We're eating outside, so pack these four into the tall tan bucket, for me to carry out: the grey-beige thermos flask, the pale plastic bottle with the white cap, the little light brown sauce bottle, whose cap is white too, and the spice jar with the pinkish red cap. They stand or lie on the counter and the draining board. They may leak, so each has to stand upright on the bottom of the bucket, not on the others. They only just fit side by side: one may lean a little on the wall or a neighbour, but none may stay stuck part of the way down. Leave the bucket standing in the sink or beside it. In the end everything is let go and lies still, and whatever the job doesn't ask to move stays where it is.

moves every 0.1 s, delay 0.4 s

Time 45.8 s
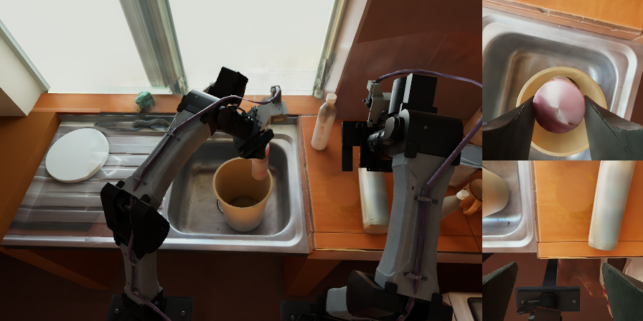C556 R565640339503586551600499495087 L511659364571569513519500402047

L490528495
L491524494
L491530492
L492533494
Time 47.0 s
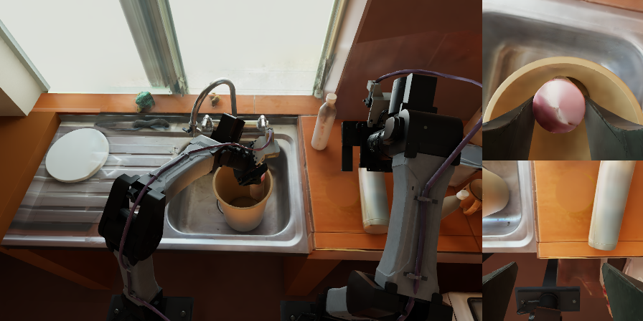C556 R565640339503586551600499495087 L510692363571569514518502402047

L491546492495499503490
L491545492495499503490
L491542492495499503490
L492536492495499502490
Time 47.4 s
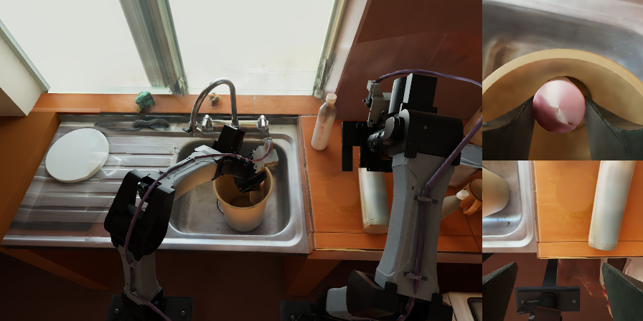C556 R565640339503586551600499495087 L510703363571569514518502402047

L492531492496499502490
L493528492496499502490
L493524492495499502490
L494521492495499503490
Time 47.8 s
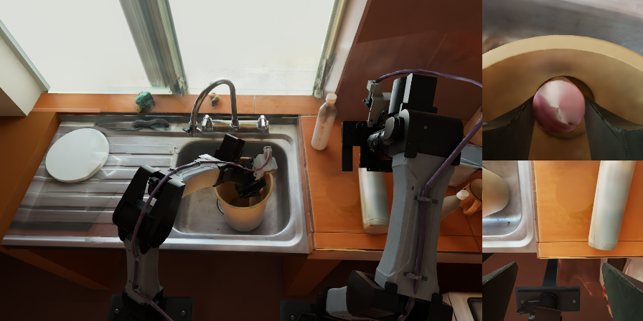C556 R565640339503586551600499495087 L510712363571569514518502402047

L496520493496499502490
L497517494496499502490
L498517494496499502490
L500516495496498502490
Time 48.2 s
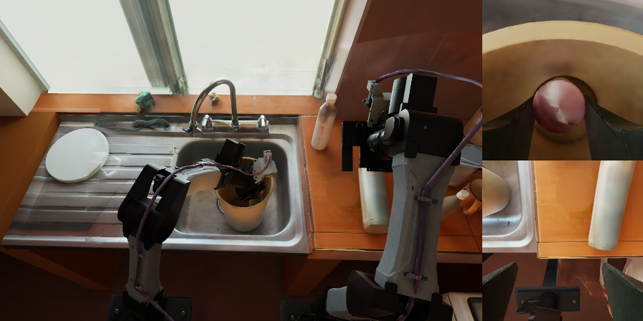C556 R565640339503586551600499495087 L510717363571569514518502402047

L500514496497498502490
L499512496497498502490
L498509496497498502490
L498509496497498502490
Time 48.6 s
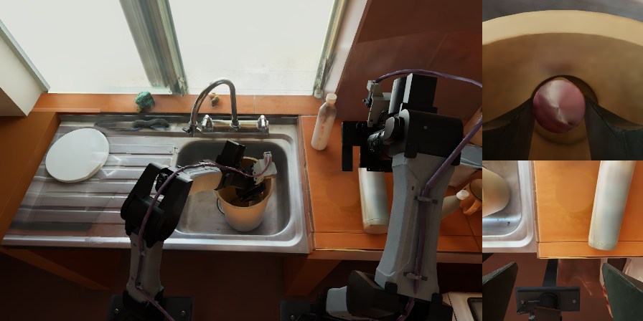C556 R565640339503586551600499495087 L510719364571569513518501402047

L498508496497498502490
L498508496497498502490
L497507497497498501490
L497506498
L497504499
L497503499
